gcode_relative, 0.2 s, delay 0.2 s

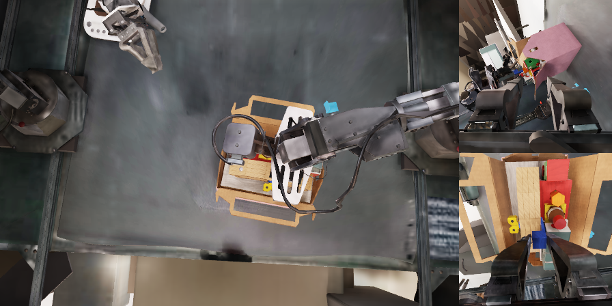R -132 -70 227, 2 10 -99, 99 -15 0, 17. L 49 174 214, -71 -63 -31, 44 -6 -90, 31. Camera -259 20 928, 20 0 -98, 6 -100 1

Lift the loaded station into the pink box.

T1 G91 G1 X-1.6 Y4.9 Z-17.0 A-1.1 B0.3 C-0.2 S0.0
T2 G91 G1 X0.0 Y0.0 Z0.0 A0.0 B0.0 C0.0 S31.4
